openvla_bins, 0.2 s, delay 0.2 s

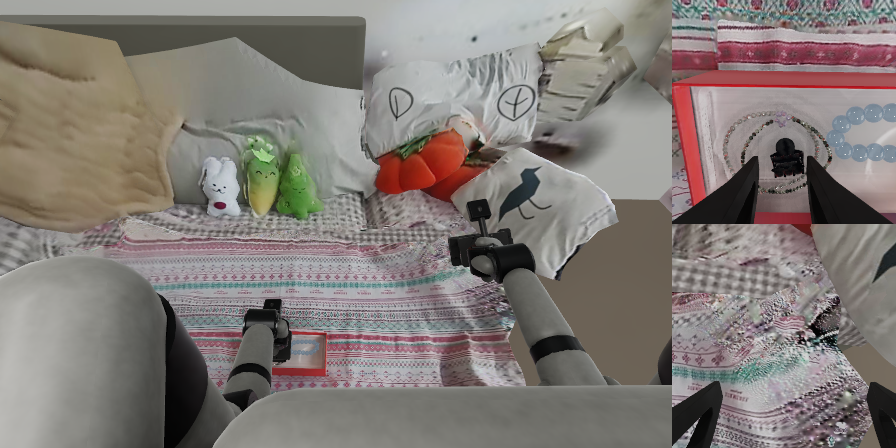R 337 49 813, 13 -8 99, 97 -17 -14, 89. L -155 328 848, 1 54 84, 100 -1 0, 30. Base. Camera 901, 0 -69 -72

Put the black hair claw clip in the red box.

128 128 128 128 128 128 252 128 128 128 128 128 128 89 128 128 128
